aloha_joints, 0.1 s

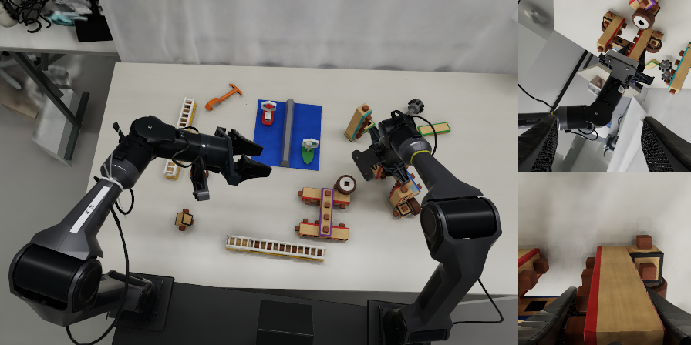R joints 12 115 -79 -16 55 -99, 397 -269 86, 12 -21 -97, 87 50 0, 43. L joints -11 82 -59 -70 66 -110, 265 56 305, 12 -90 -42, 84 32 -45, 62. Camera -38 35 950, 39 3 -92, 11 -99 2
[-0.189, 1.436, -1.025, -1.222, 1.156, -1.914, 0.62, 0.209, 2.013, -1.371, -0.279, 0.965, -1.736, 0.43]

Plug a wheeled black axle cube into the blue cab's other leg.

[-0.189, 1.436, -1.025, -1.222, 1.156, -1.914, 0.63, 0.201, 2.016, -1.363, -0.280, 0.953, -1.739, 0.41]
